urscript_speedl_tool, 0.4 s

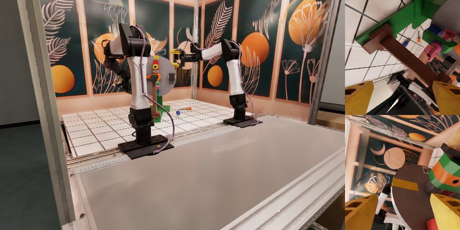R -4 -32 1353, -96 3 -29, -5 95 30, 69. L -184 121 1047, 59 64 49, 13 -68 72, 78. Camera 328, 0 26 96, 100 0 0

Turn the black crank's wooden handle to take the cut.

speedl(in_tool([0.075, 0.087, -0.001, 0.02, 0.01, 0.29]), a=5) # right
rq_move(63) # right
speedl(in_tool([-0.028, 0.015, -0.045, -0.20, 0.14, 0.26]), a=5) # left
rq_move(39) # left
